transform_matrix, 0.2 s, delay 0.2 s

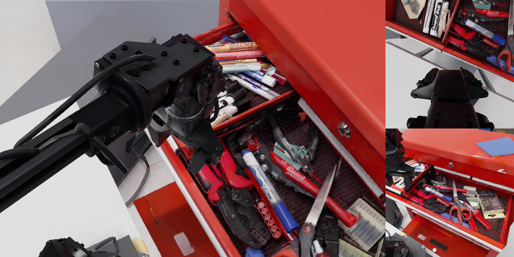R 139 78 152, -2 11 -99, 40 -91 -11, 44. Camera 21 -174 601, 26 49 -83, 88 -47 0
matrix: 0.914 0.405 -0.018 0.139 0.404 -0.908 0.111 0.078 0.028 -0.109 -0.994 0.152; gripper: 0.044

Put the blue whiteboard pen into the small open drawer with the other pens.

matrix: 0.604 0.796 -0.026 0.220 0.796 -0.602 0.055 0.046 0.028 -0.054 -0.998 0.112; gripper: 0.033
